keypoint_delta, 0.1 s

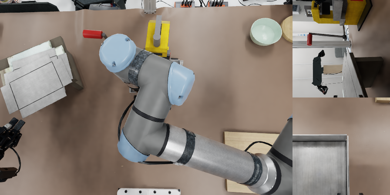R -14 634 172, 20 98 -1, -1 0 -100, 31. L -502 639 65, 49 12 86, -7 99 -10, 35. Camera 833, -5 97 23, 100 5 0

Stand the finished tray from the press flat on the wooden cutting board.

R507524501501500504501500495 L526538490467483522461474514
